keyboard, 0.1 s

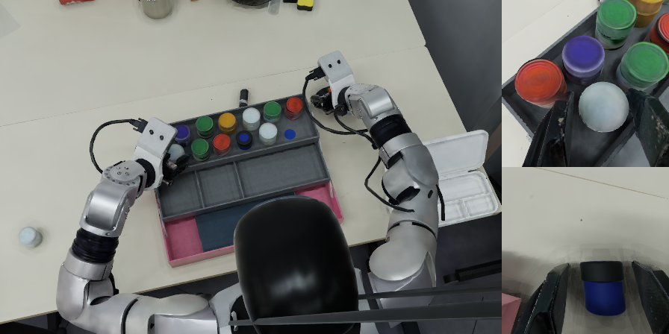R 153 932 551, -33 77 55, 86 2 50, 47. L -136 850 381, 41 65 64, 85 -2 -52, 41. Camera 950, 0 92 38, 100 0 0

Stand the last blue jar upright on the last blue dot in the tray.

R> d1 L> x1
